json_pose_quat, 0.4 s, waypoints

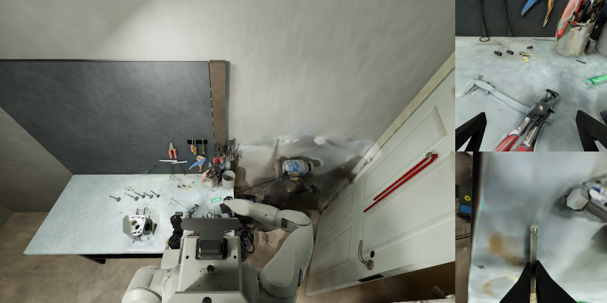R 532 -54 14, 21 7 -97, -32 95 0, 5. L 445 230 139, 93 -4 -37, -3 -100 2, 89. Camera -65 -46 1344, 66 -1 -75, -1 -100 1
{"right": {"position": [0.532, -0.054, 0.014], "rotation": [0.110, -0.161, 0.981, 0.019], "gripper": 0.005}, "left": {"position": [0.445, 0.230, 0.139], "rotation": [0.017, 0.827, -0.009, 0.562], "gripper": 0.089}}

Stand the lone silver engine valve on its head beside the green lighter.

{"right": {"position": [0.533, -0.045, 0.068], "rotation": [-0.009, -0.025, 1.000, 0.003], "gripper": 0.000}}
